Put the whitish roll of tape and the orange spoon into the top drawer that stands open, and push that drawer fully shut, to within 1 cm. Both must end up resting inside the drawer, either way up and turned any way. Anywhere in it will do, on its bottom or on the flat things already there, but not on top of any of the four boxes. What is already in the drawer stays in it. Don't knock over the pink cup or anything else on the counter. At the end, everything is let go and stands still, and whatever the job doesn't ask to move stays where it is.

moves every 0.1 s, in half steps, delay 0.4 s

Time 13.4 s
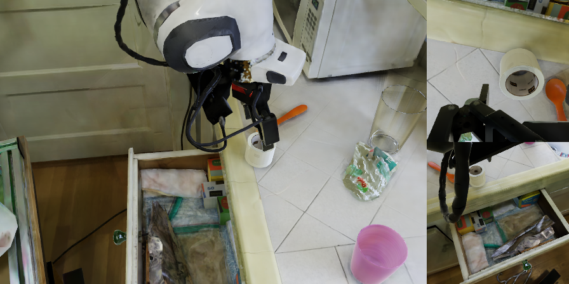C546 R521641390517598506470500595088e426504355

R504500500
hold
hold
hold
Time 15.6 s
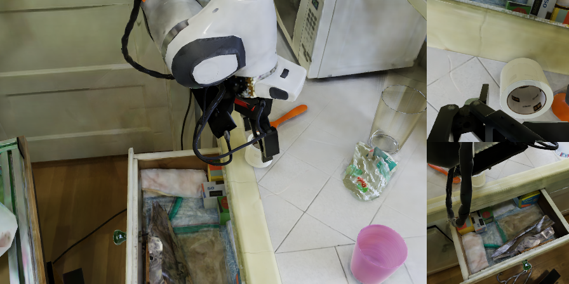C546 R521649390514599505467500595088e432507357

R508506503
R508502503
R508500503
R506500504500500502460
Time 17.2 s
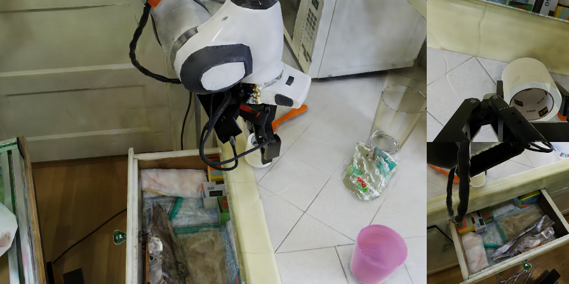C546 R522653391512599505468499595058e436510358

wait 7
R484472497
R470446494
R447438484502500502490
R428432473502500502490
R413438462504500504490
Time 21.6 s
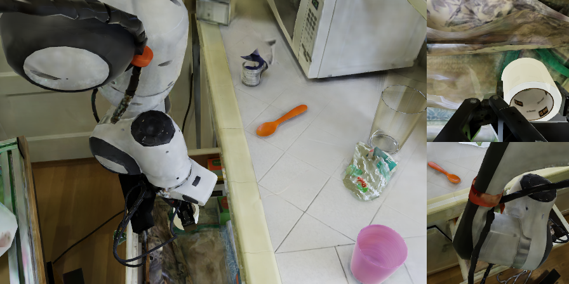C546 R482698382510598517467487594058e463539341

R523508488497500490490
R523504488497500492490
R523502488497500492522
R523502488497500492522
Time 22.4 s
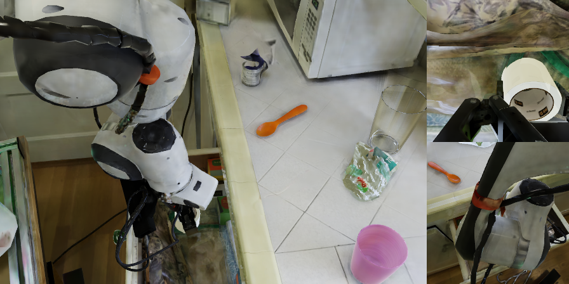C546 R483701381511598517467488593061e465543341

hold
hold
hold
hold
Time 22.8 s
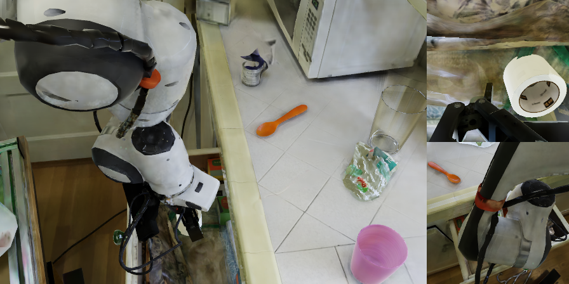C546 R485701380514598516466490593080e465544341

R500498496
hold
hold
hold
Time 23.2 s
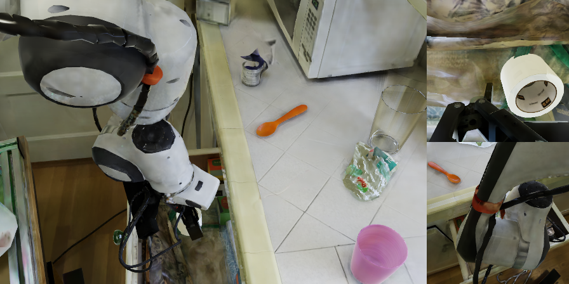C546 R485701381514598516466490594080e465544342

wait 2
R500468498
R500440498
R502396498500498502500
R500360500500496506500
R506336498499490510493
R510322493495488512493
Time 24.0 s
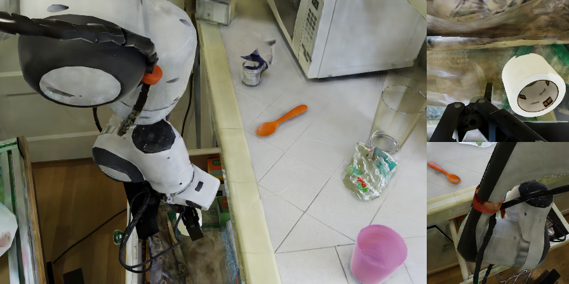C546 R485701380514598516466490594080e465544342

R511318491491484513490
R513316491491484511500
R514320503491484511491
R512332505491484513495
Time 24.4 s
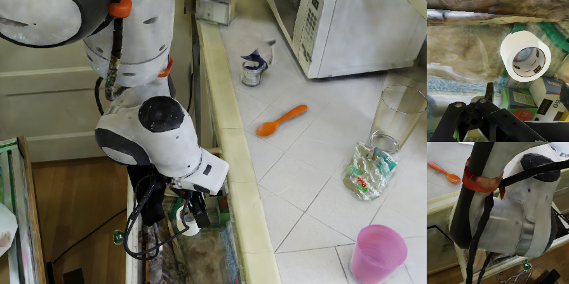C546 R489686380512598516465489593076e454527346

R523356512489482513490
R540374523489482513494
R555410540490482507490
R564440550494484502494
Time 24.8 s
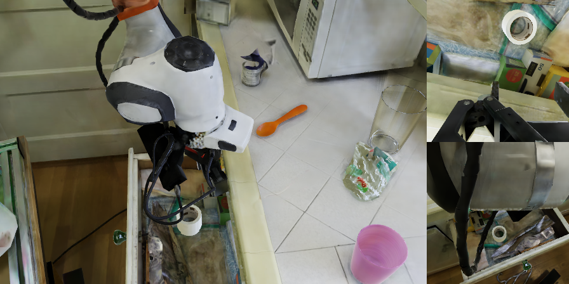C546 R496661381507599513458491590065e430506357

R564468556494484500495
R564490558494486500495
R568506564494486498495
R571518567494488498495
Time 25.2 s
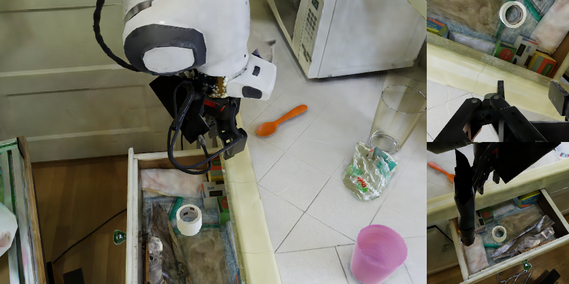C546 R503641386503599510451493587054e417500355

R551522549494490500500
R552526551496490500500
R556524554496490500500
R566522564496488500500
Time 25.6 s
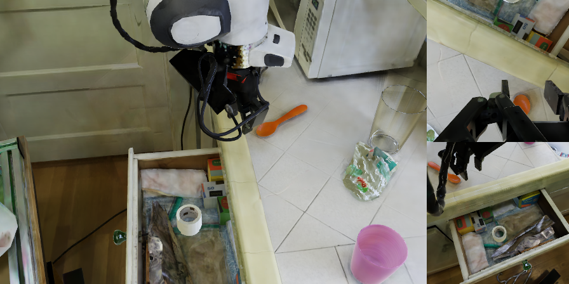C546 R512635395506599509445496584047e419501357

R551520549496490500500
R554528550496490500492
R551534545496492500492
R553534545494492500493
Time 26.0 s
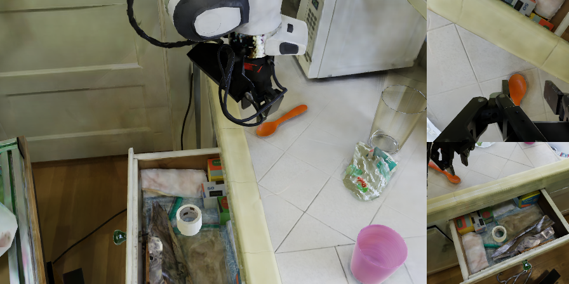C546 R519636403508599509442497581046e425504360

R549534543496492500500
R536530530496492502500
R529534518496494502500
R525536510496496504500
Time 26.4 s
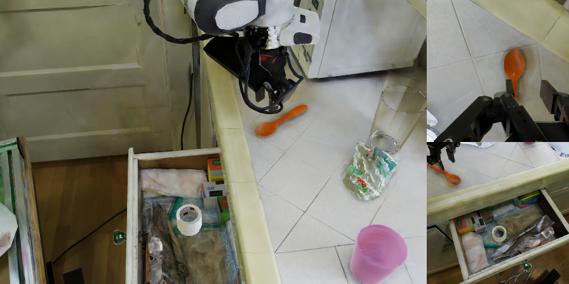C546 R526637410510599509439498579038e430508363

R522538506496496504500
R520536505496496504500
R518536505496496504500
R516534503496496502500
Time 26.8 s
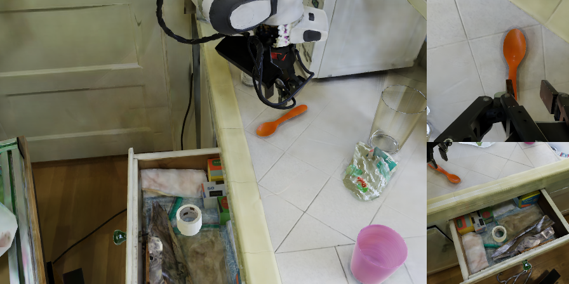C546 R532640416511599509437499578038e436512367

R516532503496496502500
R516530503496496502500
R512526501
R510522499
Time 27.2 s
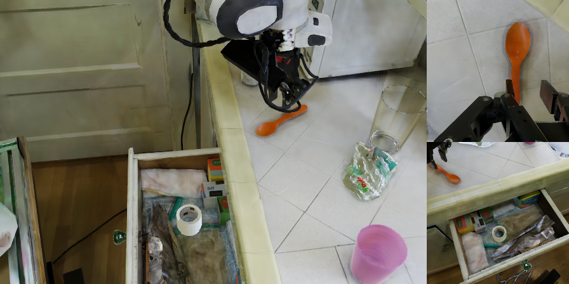C546 R534643417510599509437499578038e438514368

R506520500
R506518498
R504516498
R504516498
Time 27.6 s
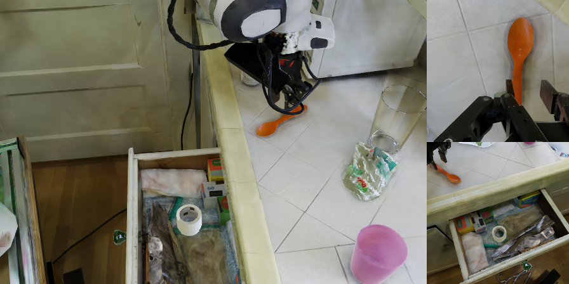C546 R535645417510599509437499578038e440516369

R502516498
R502512498
R500506498
hold
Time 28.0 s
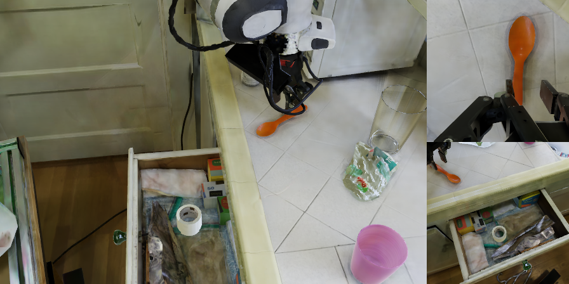C546 R536645418510599509437500577038e441516369

hold
R500496498
R498496498
hold
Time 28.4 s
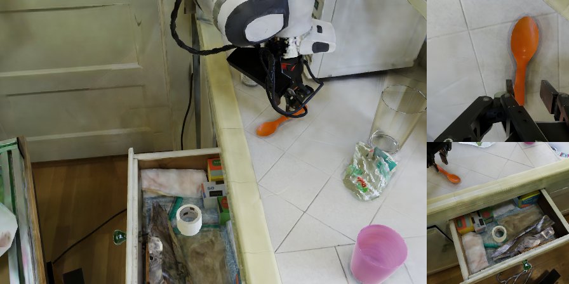C546 R536647417509599508436500577038e442518369

hold
hold
hold
hold
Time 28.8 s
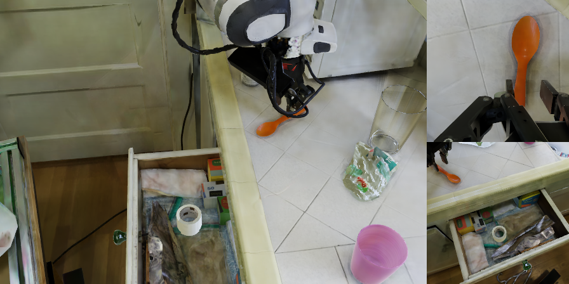C546 R536647417509599508436500577038e442518369

hold
hold
hold
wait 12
R502514502
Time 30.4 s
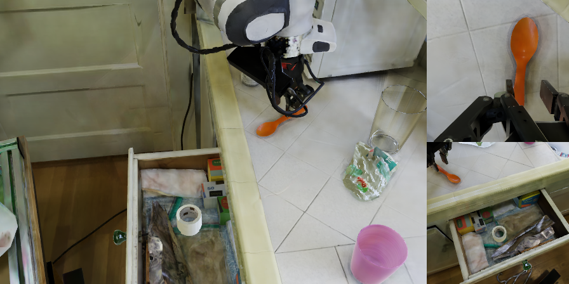C546 R536647417509599508436500577038e442517369

R504526504
R504534504
R508532505
R513534507
R515534509
R517534511
R519536511502502496500
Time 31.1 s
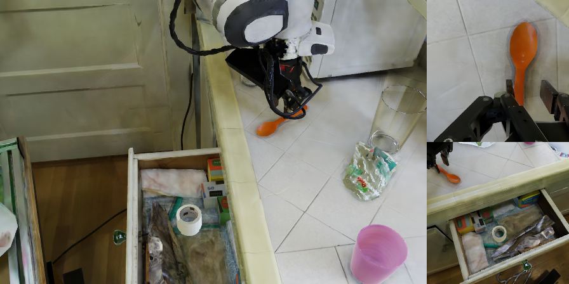C546 R535648417508599507436500577038e442518369

R519536513
R519530513
R519526513
R519522513
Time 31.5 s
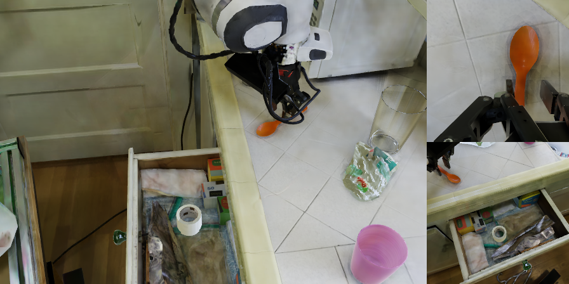C546 R534651416508599507436499577038e443519369

R519518513
R519516513
R519516513
R519516513
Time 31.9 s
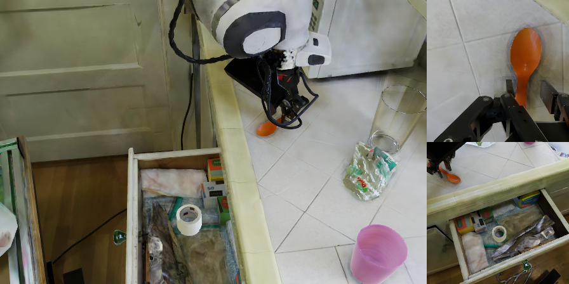C546 R534653416508599507437499577038e444520370

R517516511500500498462
R515512509500500498462
R510506505500500500464
R506502502500500500474
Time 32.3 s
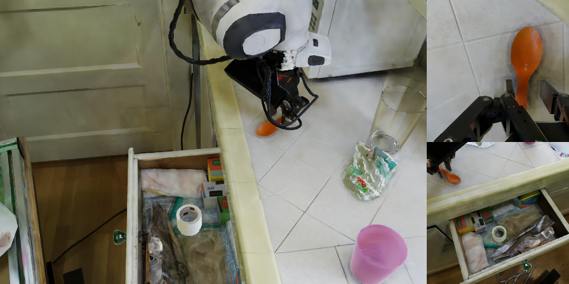C546 R535654417508599507437499578038e445520370

R500494498500500500484
R498494496500500500486
R498494494498500500486
R498494494498500500486
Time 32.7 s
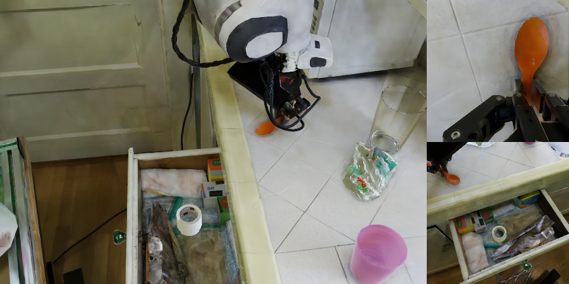C546 R536656418509599508437500577016e446522371

R496494494
R496496494
R496496494
R496496494
R496496494
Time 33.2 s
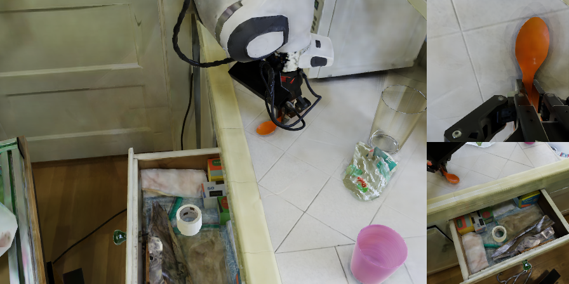C546 R537656418510599508437500577013e446522371

R496496494
R496496496
R496496496
R494496498
R494496498
R494496498
R494496496
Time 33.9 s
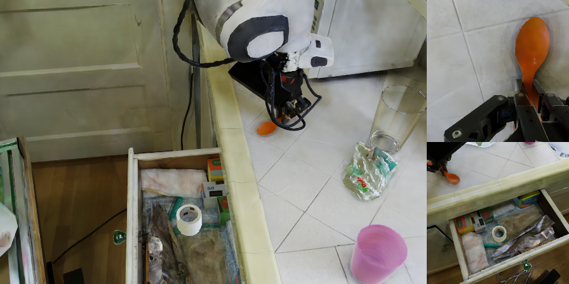C546 R537656418510599507437501577013e446522371

R496496496
R496496496
R496498498
R496500498
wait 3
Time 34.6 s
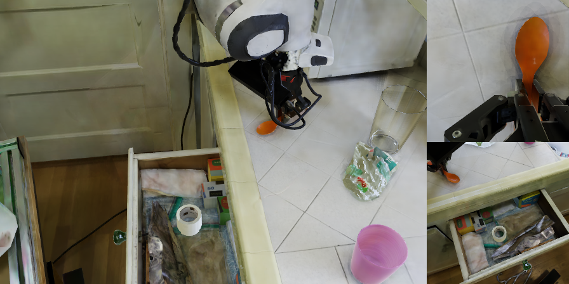C546 R537655418510599507437501577013e446522371

hold
hold
R508468493
R513436487
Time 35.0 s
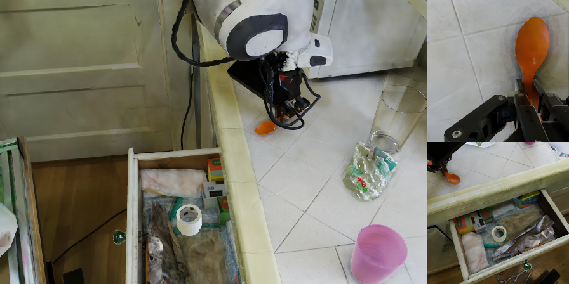C546 R536655418509599507437501577013e445521371

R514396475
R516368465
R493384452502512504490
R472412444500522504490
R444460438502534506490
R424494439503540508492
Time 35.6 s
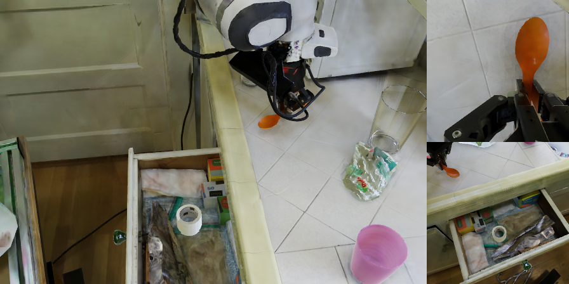C546 R538647416510599507437501578013e442518369

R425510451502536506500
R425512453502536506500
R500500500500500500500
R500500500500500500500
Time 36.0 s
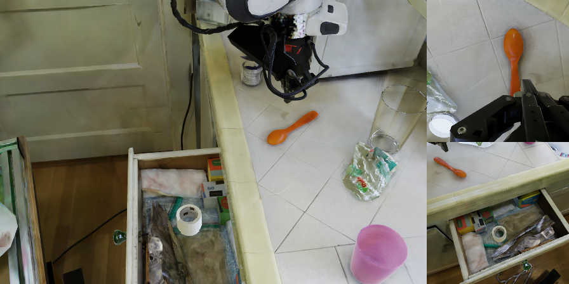C546 R537633409510599505445501583000e435511365

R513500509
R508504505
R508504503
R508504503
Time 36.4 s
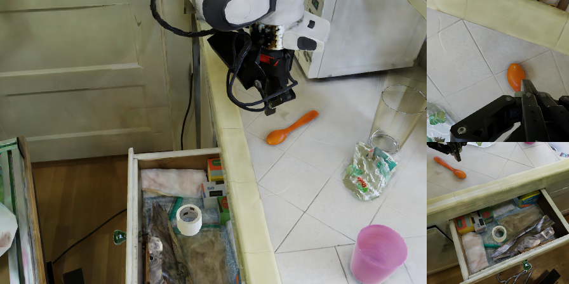C546 R526634401506600503458500591000e429507362

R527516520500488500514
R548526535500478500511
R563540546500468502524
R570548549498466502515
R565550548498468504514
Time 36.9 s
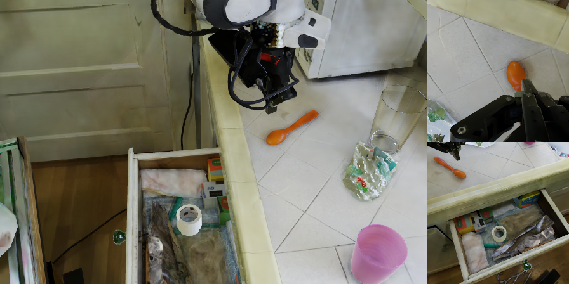C546 R527634402506600503458500591000e429507362

R557544540500474502505
R548538533500482502511
R538532526502488502511
R531528520502492502511
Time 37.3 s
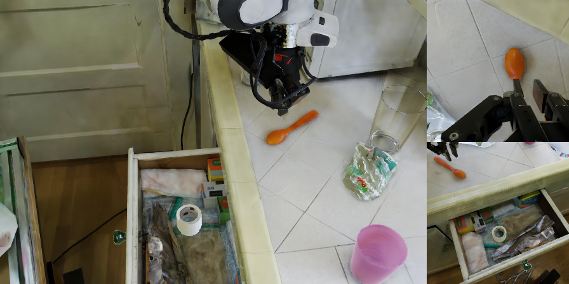C546 R532637406506600503447501585024e435511365

R525524518502494502506
R523524516
R521522517
R521522517
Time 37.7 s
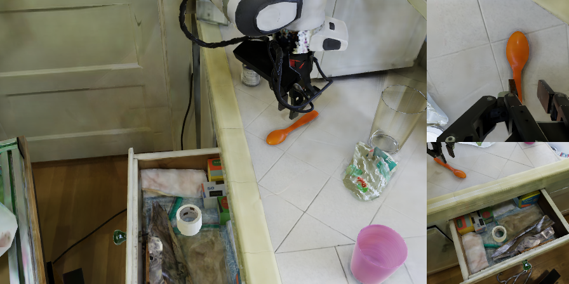C546 R537642410506600502441501581031e441516368

R519520515
R517516513
R515512511
R513508511
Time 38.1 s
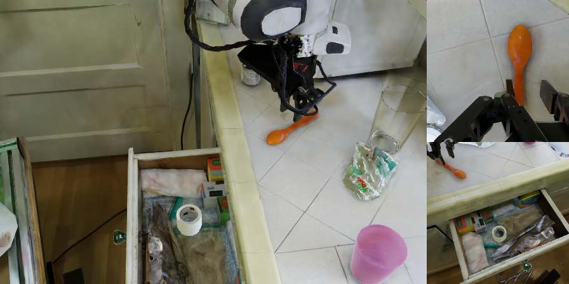C546 R539645411505600502440501580038e443518369

R511506509
R509506509
R507506508
R506506504
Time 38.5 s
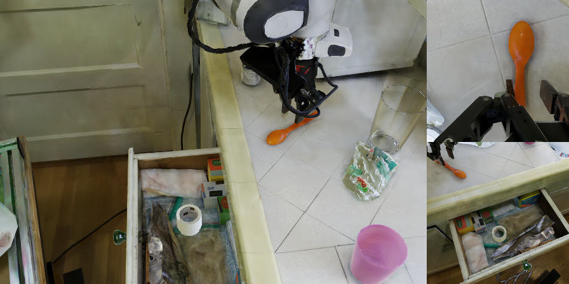C546 R541647412505600502440501580038e445520369

R504504500
hold
hold
hold
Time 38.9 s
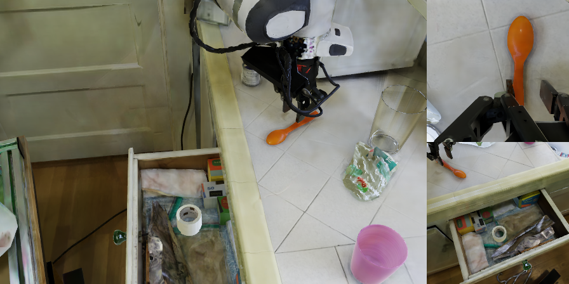C546 R541647413505600503439501579038e445521370

hold
hold
hold
hold
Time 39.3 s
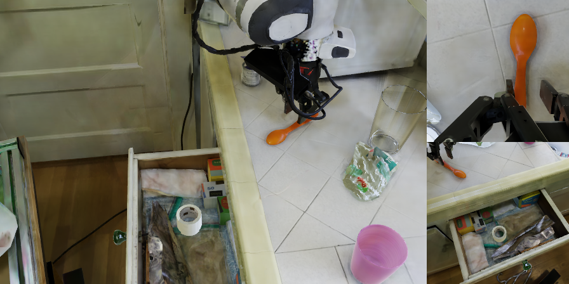C546 R542648413505600504439500579038e446521369

hold
R498512498
R498522496500498500500
R498530496
R500528496
R502526498
R506524500
R508524499502498496500
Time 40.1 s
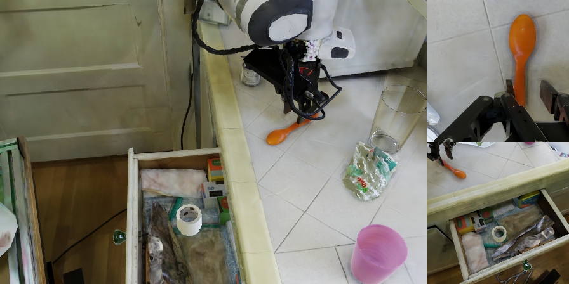C546 R542649413504600503438500579038e446522369

R510524499
R510524499502496496500
R510520501
R510516501
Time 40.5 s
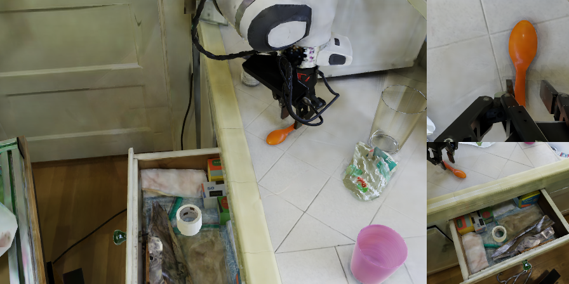C546 R541652412503600503438499578038e448523370

R510512503
R512508503
R512506503
R512506503
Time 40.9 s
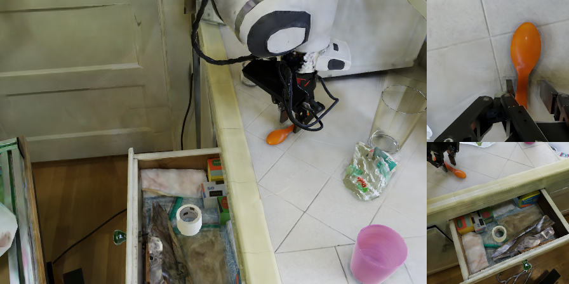C546 R540654412502600503437499578038e448524370

R508506501502500496463
R506506502500500498463
R502504502500500498465
R502500500500500500475
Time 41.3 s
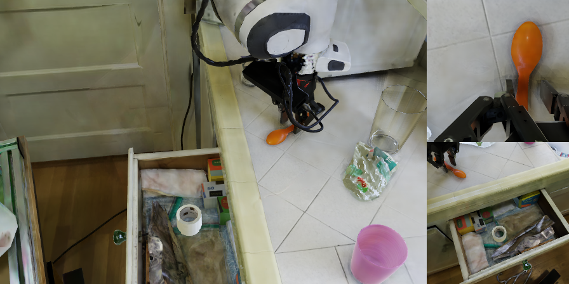C546 R541655412503600503437500577038e449524370

R500498500500500500484
R500498500500500500487
R500498500500500500487
R500498500500500500487
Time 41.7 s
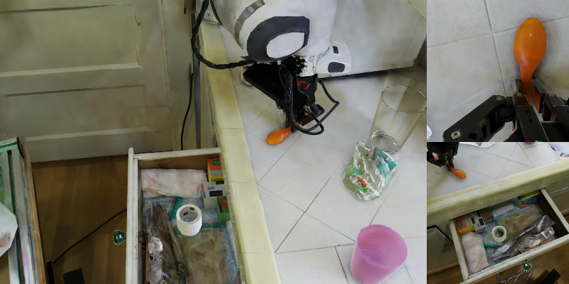C546 R542656412504600503437500577015e449525370

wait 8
R503468492
R509438485
R510396473
R505364462
R477376451498512504490
R450402445498524504490
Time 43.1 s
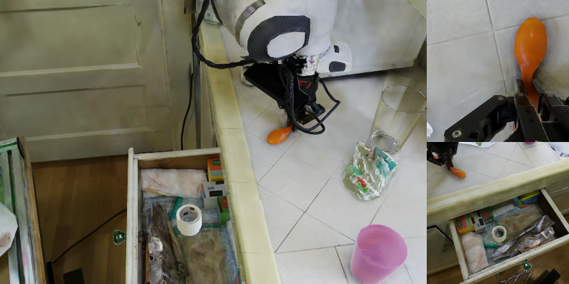C546 R543655412505600504437500577013e449524370

R418448441500536506490
R396484439500544506490
R396500445500542506490
R398504447502544504490
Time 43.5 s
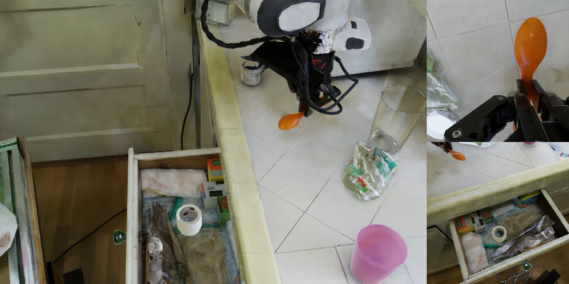C546 R546639408506600504438501579013e444519366

R398502447504546502490
R407500452504542502490
R403498452504544502490
R399496453504546500490
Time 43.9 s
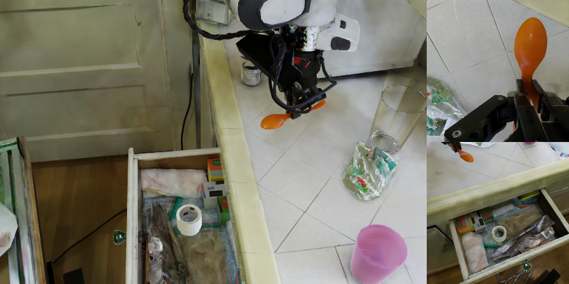C546 R536636400504600502452500588013e437512363

R405496458506544500490
R401496457506546500490
R399496453506548500490
R407496458506544500490
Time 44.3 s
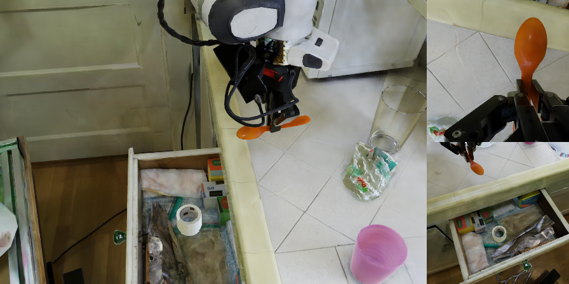C546 R526638392503600501469500595013e430507360

R405496456506544500490
R403498454506546500490
R409498460506544500490
R409504456508546499490
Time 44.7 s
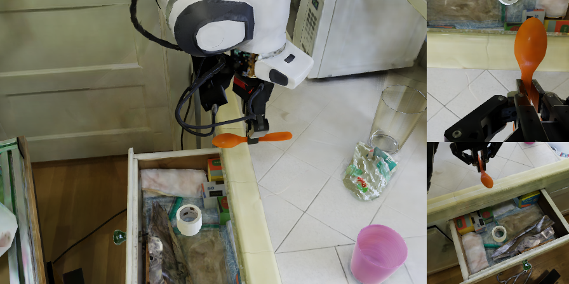C546 R516639386503600501486500599013e424503357

R409510452508550497490
R425508459506544498490
R429520455506548498490
R432530450506552500490
